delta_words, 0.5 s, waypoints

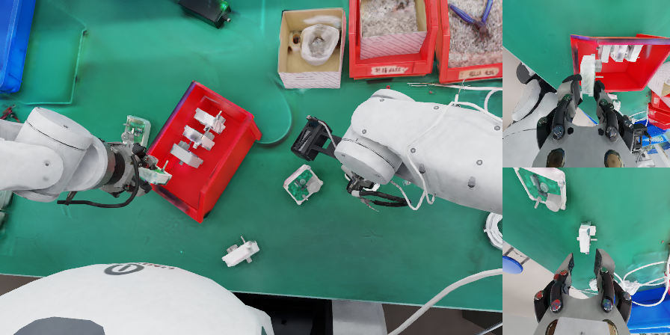R 34 752 153, -6 100 2, 55 2 84, 39. L -356 662 155, 1 99 12, 54 -11 84, 21. Camera 850, -22 95 22, 97 23 0

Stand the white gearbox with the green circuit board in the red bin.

R right 1 down 1 tipaway 0 open 1 L down 70 away 10 tipnear 5 tipleft 5 close 21
